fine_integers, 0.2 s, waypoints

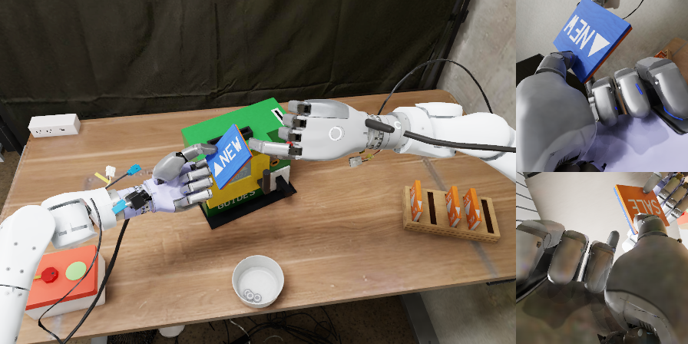R 465 10 414, 62 68 -40, 18 -62 -76, 27, tips -63 -142 230, -59 -177 230, -30 -142 132, -9 -145 129, 10 -152 121. L 517 79 364, -15 -75 64, 19 -66 -73, 5, tips -50 165 210, -50 179 212, -24 157 120, -4 160 116, 15 165 107. Camera 35 94 876, 62 -11 -77, -18 -98 0
46481,1021,41425,-20833,1577,-8380,2694,-6297,-14150,23008,-5868,-17703,23042,-3009,-14195,13208,-935,-14465,12861,955,-15202,12086,51674,7857,36353,3246,12473,-27442,514,-4953,16514,21036,-4980,17935,21249,-2447,15745,11973,-359,15955,11590,1533,16545,10745

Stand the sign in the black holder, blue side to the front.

46456,1036,41439,-20830,1574,-8374,2933,-6298,-14152,23007,-5867,-17703,23041,-3009,-14195,13207,-939,-14472,12852,954,-15202,12085,52149,7943,36326,3468,12703,-27062,0,-4967,16467,21061,-4972,17918,21243,-2448,15746,11973,-357,15950,11596,1529,16553,10737
